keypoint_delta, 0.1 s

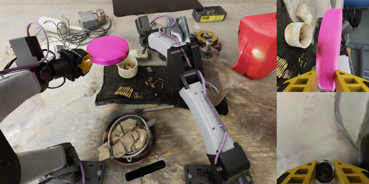R 70 517 734, 26 60 76, 90 13 -41, 21. L -185 360 422, 63 31 71, 20 -95 24, 23. Camera 548, -2 80 60, 100 2 0

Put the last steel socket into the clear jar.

R502429469515495498477491516 L500500500496522494505478505
